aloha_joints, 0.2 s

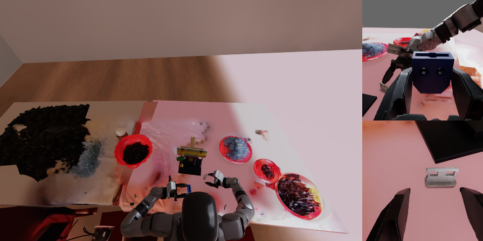R joints -40 -38 49 49 40 -18 52, 310 -98 9, 30 82 -49, 93 -36 -3, 53. L joints -3 58 -24 -22 -47 -12 -47, 184 30 162, 14 -99 0, -99 -14 0, 37. Camera -116 58 1077, 65 3 -76, 6 -100 1
[-0.048, 1.014, -0.417, -0.389, -0.821, -0.203, -0.828, 0.46, -0.691, -0.668, 0.861, 0.860, 0.691, -0.317, 0.915, 0.65]

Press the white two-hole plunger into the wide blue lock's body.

[-0.048, 1.014, -0.417, -0.389, -0.820, -0.203, -0.828, 0.31, -0.721, -0.622, 0.863, 0.919, 0.679, -0.342, 0.898, 0.66]
